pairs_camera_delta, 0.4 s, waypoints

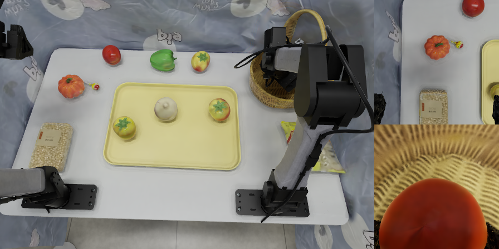R 354 -173 838, 61 1 80, 52 76 -40, 86. L -396 -166 529, 0 -4 100, 100 5 0, 94. Camera 724, 0 -43 -90

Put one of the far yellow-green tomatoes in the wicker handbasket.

R: position x=-88 y=-23 z=-87 rotation rx=+0.2 ry=-1.1 rz=-0.7 grip=-1 | L: position x=+0 y=+0 z=+0
